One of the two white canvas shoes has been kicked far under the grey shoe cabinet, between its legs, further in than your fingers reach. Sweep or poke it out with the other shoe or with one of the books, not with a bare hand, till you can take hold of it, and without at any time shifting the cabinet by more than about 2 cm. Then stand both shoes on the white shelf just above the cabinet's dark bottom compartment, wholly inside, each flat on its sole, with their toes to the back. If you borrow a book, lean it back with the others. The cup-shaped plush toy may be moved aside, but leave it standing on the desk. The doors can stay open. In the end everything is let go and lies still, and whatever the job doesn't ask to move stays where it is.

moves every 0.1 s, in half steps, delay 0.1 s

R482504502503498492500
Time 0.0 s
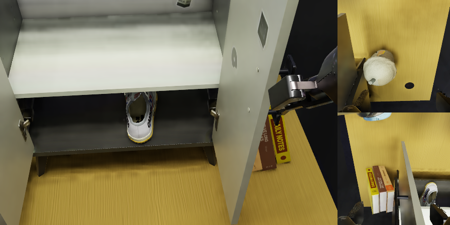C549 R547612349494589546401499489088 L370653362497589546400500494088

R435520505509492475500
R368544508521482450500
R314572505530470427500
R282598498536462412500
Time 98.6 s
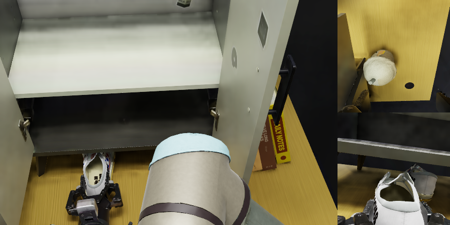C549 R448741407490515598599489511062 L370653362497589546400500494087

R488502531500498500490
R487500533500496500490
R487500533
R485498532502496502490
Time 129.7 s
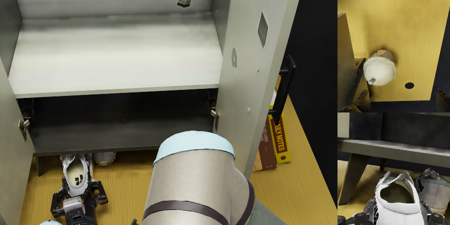C549 R436740406477517596596490525062 L370653362497589546400500494087

R494502531
R493502533
R494502525500502500490
R505502507500506500490
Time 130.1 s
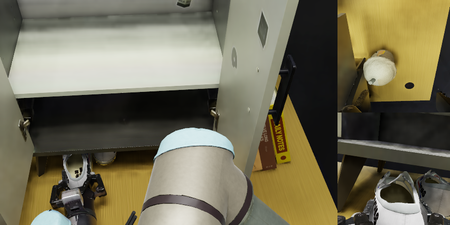C549 R435741412479517596597489523062 L370653362497589546400500494087

R517502490500508500490
R527502481500510500490
R529502480498510500490
R529500480498510500490
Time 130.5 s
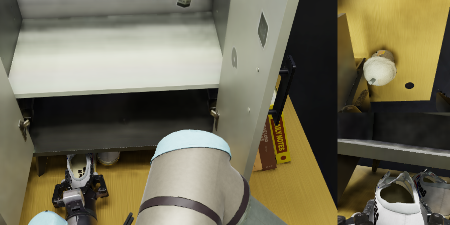C549 R438741411484517597598490518062 L370653362497589546400500494087

R518500486500506500490
R518502486500506500490
R523504483500508500490
R529502480498510500490
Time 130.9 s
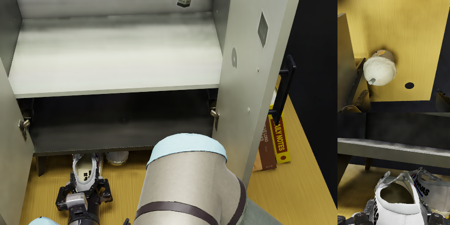C549 R442741409489517598599490513062 L370653362497589546400500494087

R527500481500510500490
R527500481498510500490
R516502486500506500490
R502502502
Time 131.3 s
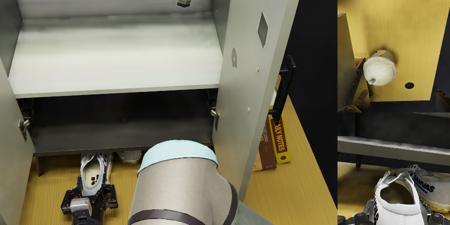C549 R447741405495518598599490507062 L370653362497589546400500494087

R491502519502496500490
R488500531
R488498531502494500490
R486498530
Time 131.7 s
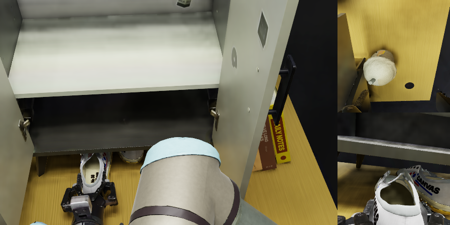C549 R445741409493517598599489509062 L370653362497589546400500494087

R491498521502496500490
R491498523500496500490
R491500523500494500490
R488498531
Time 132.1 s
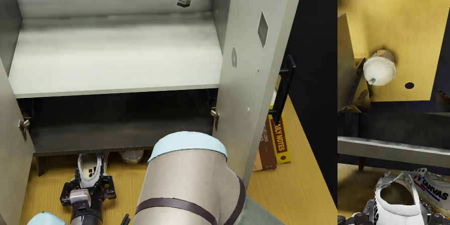C549 R444741414490517598599489512062 L370653362497589546400500494087

R486498530502496502490
R486498530502496500490
R489502521
R491502521502496500490
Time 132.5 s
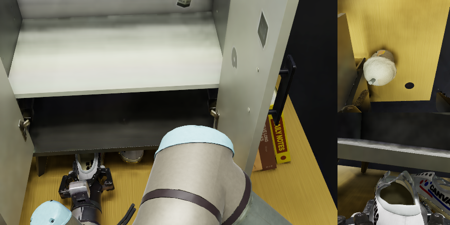C549 R441741418488516598598489514062 L370653362497589546400500494087

R489502525
R488502531502494500490
R488500531
R488500531502494500490
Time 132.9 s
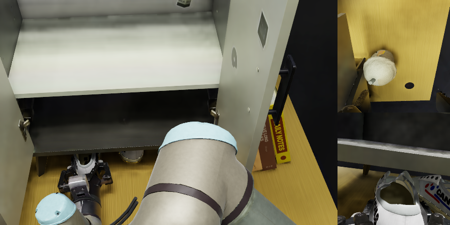C549 R439741424485515598598489517062 L370653362497589546400500494087

R491500523
R491502523
R491502525500496500490
R488502531
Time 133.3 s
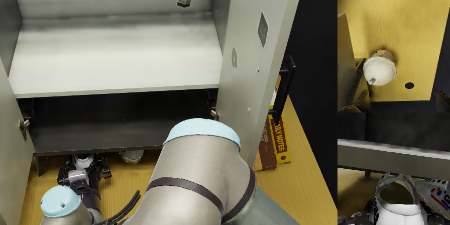C549 R437741428483514597598490519062 L370653362497589546400500494087

R488500531500494500490
R488500531
R493500523
R491502521500498500490
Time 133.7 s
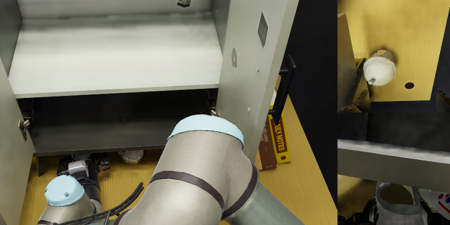C549 R435741434480514597597490521062 L370653362497589546400500494087

R491502523500496500490
R488502531
R488500531502496500490
R488502531502496500490
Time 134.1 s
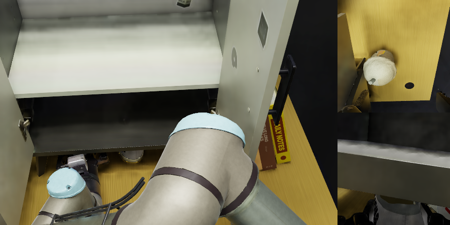C549 R433741438478514597597490523062 L370653362497589546400500494087

R491502523
R507500509500502500490
R523500497498508500490
R534500491498510500490
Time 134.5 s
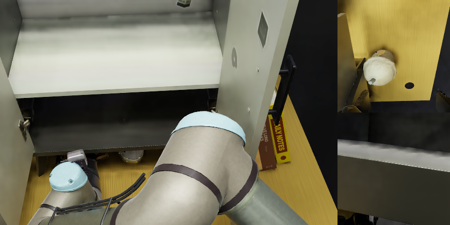C549 R433741441478514597597489523062 L370653362497589546400500494087

R530498490500510502490
R530496490500510502490
R523498493500510500490
R523498491500510500490
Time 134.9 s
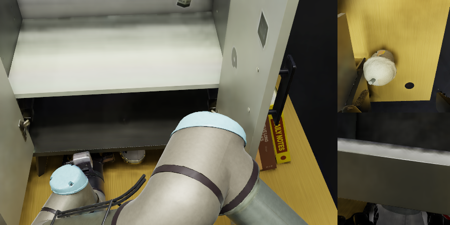C549 R439741440485514598598490517062 L370653362497589546400500494087

R525498491500510500490
R532500490498510500490
R534498491498512500490
R532498490498512500490
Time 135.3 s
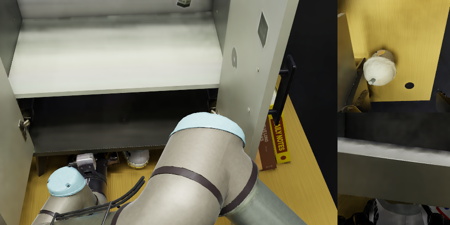C549 R445741439492515598599489510062 L370653362497589546400500494087

R521498491498508502490
R519500491498506500490
R524498487498508500490
R532498484498510500490
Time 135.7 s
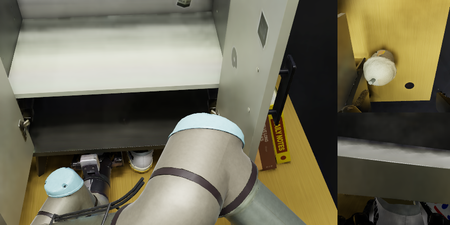C549 R449741437496516599599490505062 L370653362497589546400500494087

R530498484498510502490
R528498486498508502490
R522498489498506500490
R520498487498506500490
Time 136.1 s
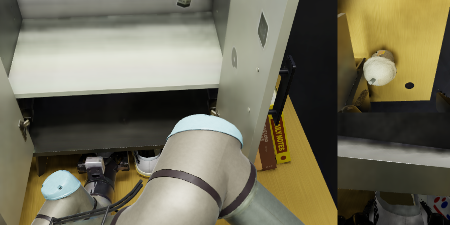C549 R455741435502518598599490499062 L370653362497589546400500494087

R523498483498506500490
R525498477498506500490
R525498477498506500490
R525498477
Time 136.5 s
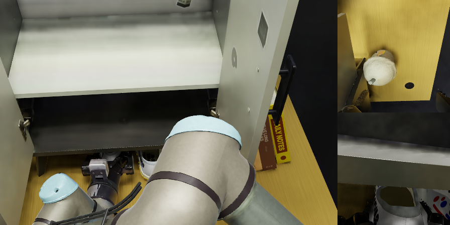C549 R458741432506519598599489496062 L370653362497589546400500494087

R521498483498504502490
R521498483498504502490
R521496481498506502490
R525498477498506500490
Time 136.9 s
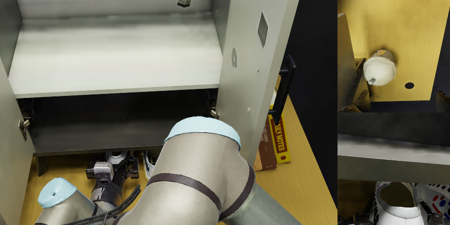C549 R463741428509521597599490493062 L370653362497589546400500494087

R527500478498506500490
R527502478496504499490
R521502483
R521502481498504500490
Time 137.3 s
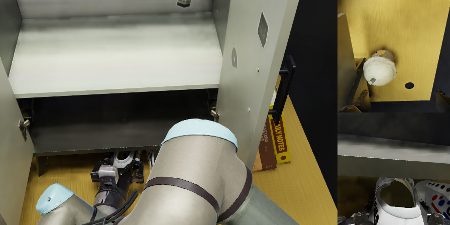C549 R467741425512522597599490490062 L370653362497589546400500494087

R521498481498506500490
R525498477498506500490
R523500479498506500490
R525502477498506500490
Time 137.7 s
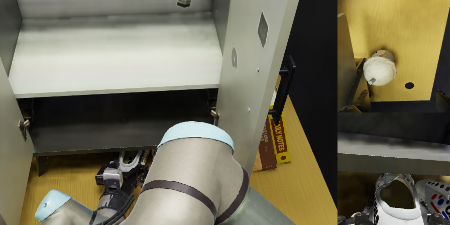C549 R472741421515524596599490487062 L370653362497589546400500494087

R521500483
R509500479498500500490
R500500474498496500490
R493498465
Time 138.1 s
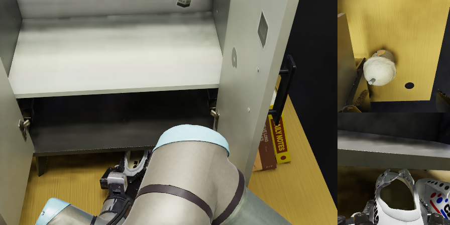C549 R474741417517525595598489486062 L370653362497589546400500494087

R493498465500494502490
R492498467500494500490
R494498467500494500490
R492498467498494500490
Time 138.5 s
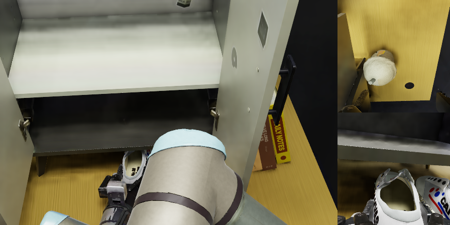C549 R473741412514526596599489489062 L370653362497589546400500494087

R495496465
R494496467500494500490
R494498467
R494498467500494500490
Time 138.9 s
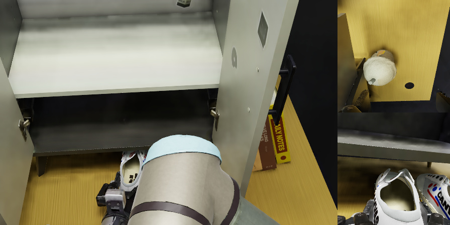C549 R472740406511526596599489492062 L370653362497589546400500494087

R494496467
R497498465498494500490
R494498467
R497500465500494500490
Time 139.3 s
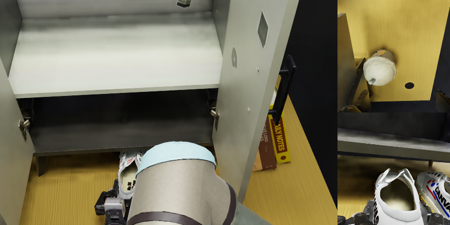C549 R471740400508527596599489495062 L370653362497589546400500494087

R497498465
R499498465500496500490
R498496467
R500500468498496500490
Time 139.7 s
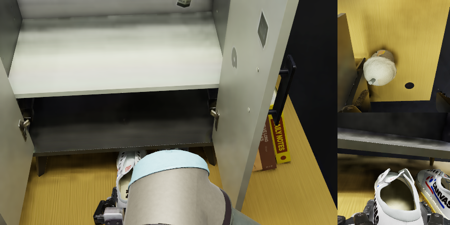C549 R471740394506527596599489497062 L370653362497589546400500494087

R499500465
R499500465500496500490
R499498465
R503500466500496500490
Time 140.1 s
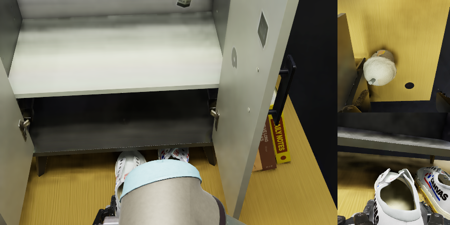C549 R471740388503527596599490499062 L370653362497589546400500494087

R503498466
R503498466
R501496466500496500490
R501500466
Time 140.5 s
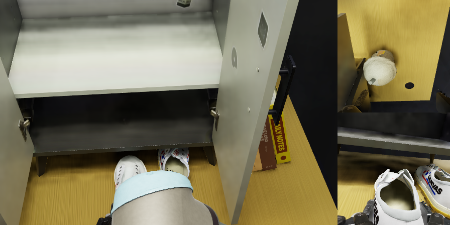C549 R471739382502528596599490501062 L370653362497589546400500494087

R501500466
R500498468
R503500466500498500490
R503498466
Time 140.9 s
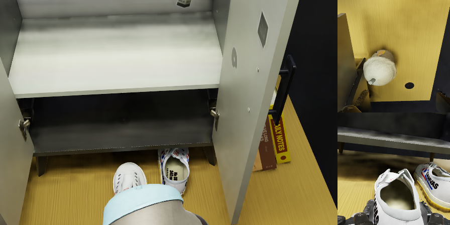C549 R471739376501528596599490502062 L370653362497589546400500494087

R503498466500496500490
R502498468
R502498468
R502498470500498500490
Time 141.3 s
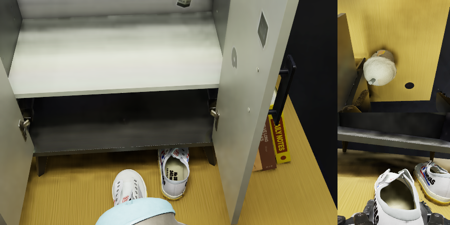C549 R472738370499528596599490504062 L370653362497589546400500494087

R501500478
R501492480
R501482480
R501476476
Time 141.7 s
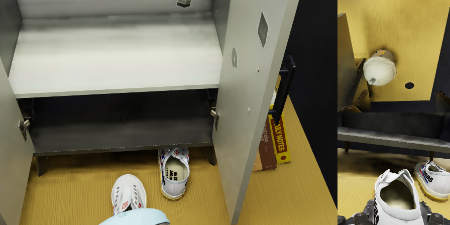C549 R472738366499528596599490505062 L370653362497589546400500494087

R501476476502498500490
R501476476
R501476476
R501476478
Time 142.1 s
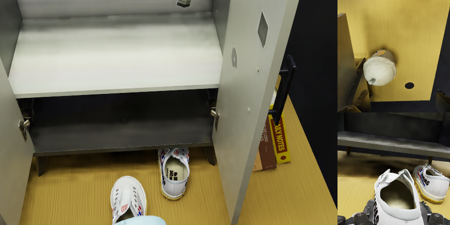C549 R472733362498527596599489505062 L370653362497589546400500494087

R502486484
R501494494
hold
hold
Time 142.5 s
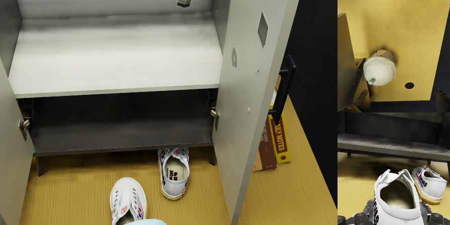C549 R472731360498527596599489505062 L370653362497589546400500494087

hold
R498486500
R494454499
R490406503
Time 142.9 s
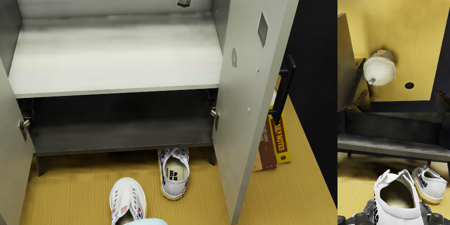C549 R472730360498527596599490505062 L370653362497589546400500494087

R491362507502500500490
R499326510504502501490
R510300514506502501490
R524286519506502501490
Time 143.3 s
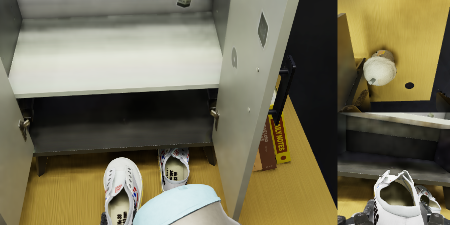C549 R472699361499525597599489504062 L370653362497589546400500494087

R539286524506502501490
R553298525
R563318527504502501490
R563346525
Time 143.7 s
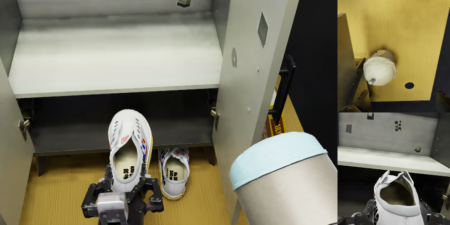C549 R479666365499522597599489503062 L370653362497589546400500494087

R554384520
R537430513502500500490
R515470506
R504494503
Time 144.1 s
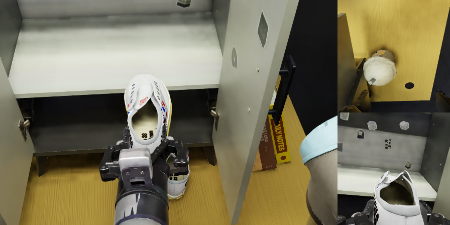C549 R487646368500521598599490503062 L370653362497589546400500494087

hold
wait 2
R500500512
R501502524
R500502532
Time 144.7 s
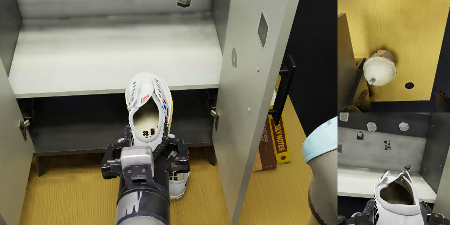C549 R488646370500521598599490503062 L370653362497589546400500494087

R500504530
R500504530
R500504530
R500502532
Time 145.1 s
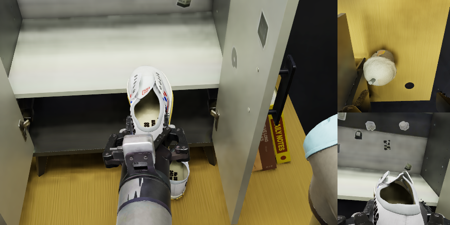C549 R488647375500521598599490503062 L370653362497589546400500494087

R502502533
R502502533
R500504532
R500504532
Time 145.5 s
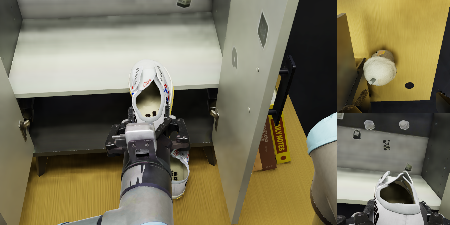C549 R488647382500521598599490503062 L370653362497589546400500494087

R501502524
R501502524502498500490
R498502526
R500502532
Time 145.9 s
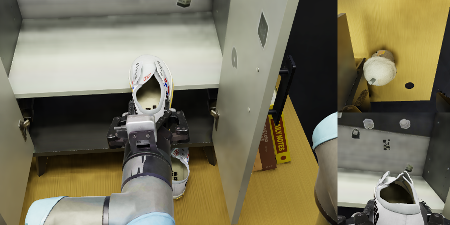C549 R488648387499520598599490503062 L370653362497589546400500494087

R502500533
R502502533
R502502533
R502502531
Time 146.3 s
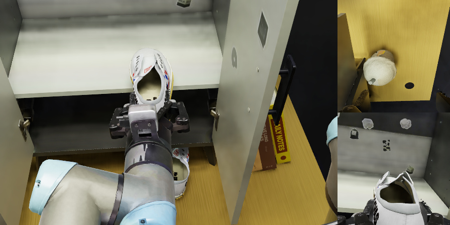C549 R488648392499520598599490503062 L370653362497589546400500494087

R502502529
R500502530
R500502532
R502502533502500500490
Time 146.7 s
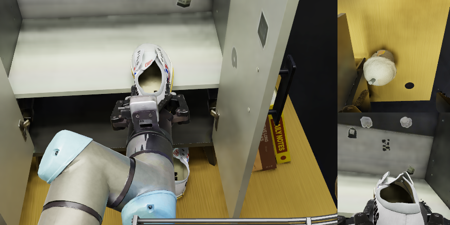C549 R488649399499520598599490503062 L370653362497589546400500494087

R502502533
R500502532
R500502532
R500502532502500500490
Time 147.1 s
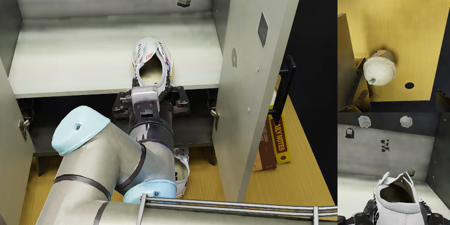C549 R489650404499519598599490503062 L370653362497589546400500494087

R500502530
R500502530
R500502530502502500490
R500504532
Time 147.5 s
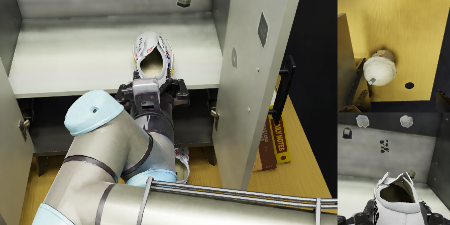C549 R489650410499518598599489503062 L370653362497589546400500494087

R500504532
R500504532
R498504532502500500490
R497502534
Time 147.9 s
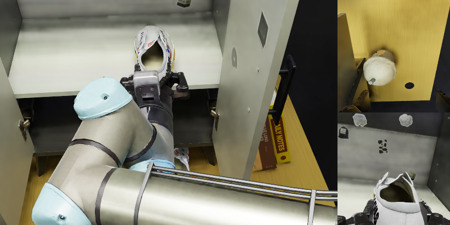C549 R489651415500517599599489502062 L370653362497589546400500494087

R498502532
R500502532502502500490
R500504530
R500504532
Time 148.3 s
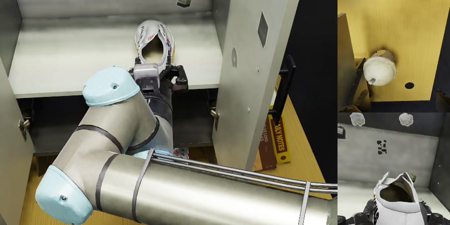C549 R489651421501516599599489501062 L370653362497589546400500494087

R498504532
R497504534
R498502532502500500490
R500502532
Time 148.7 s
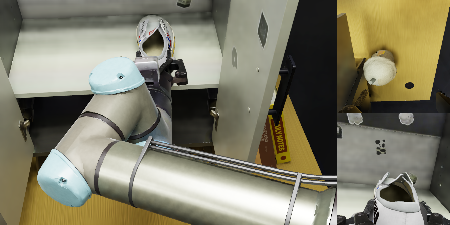C549 R489652427501515599599489501062 L370653362497589546400500494087

R500502530502502500490
R500508530
R498512530
R498514530502500500490
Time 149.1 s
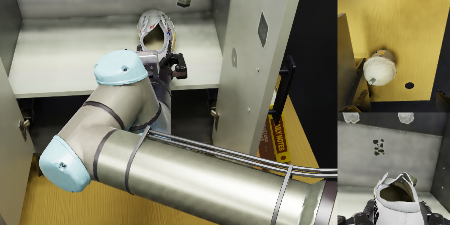C549 R489653433502514599599489499062 L370653362497589546400500494087

R498512530
R498514530
R498514526
R498518518502500500490
